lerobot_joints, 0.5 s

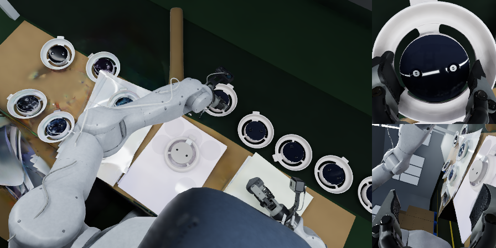R joints -88 -65 80 -86 20 -33 66, 342 -85 194, 26 96 9, 32 1 -95, 97. L joints 32 -67 -23 -55 22 10 -38, 592 163 67, 49 -22 -84, -25 -96 11, 87. Camera 163 51 1064, 26 16 -95, 53 -85 0
{"right_j1.pos": -88.0, "right_j2.pos": -64.5, "right_j3.pos": 80.1, "right_j4.pos": -85.6, "right_j5.pos": 20.3, "right_j6.pos": -33.0, "right_j7.pos": 65.6, "right_grip.pos": 80, "left_j1.pos": 32.0, "left_j2.pos": -67.1, "left_j3.pos": -23.1, "left_j4.pos": -54.6, "left_j5.pos": 22.2, "left_j6.pos": 10.1, "left_j7.pos": -37.7, "left_grip.pos": 72}

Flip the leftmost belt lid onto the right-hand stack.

{"right_j1.pos": -86.3, "right_j2.pos": -64.4, "right_j3.pos": 79.2, "right_j4.pos": -84.5, "right_j5.pos": 21.0, "right_j6.pos": -32.3, "right_j7.pos": 67.2, "right_grip.pos": 80, "left_j1.pos": 33.8, "left_j2.pos": -61.1, "left_j3.pos": -27.1, "left_j4.pos": -63.1, "left_j5.pos": 17.4, "left_j6.pos": 9.3, "left_j7.pos": -39.0, "left_grip.pos": 42}
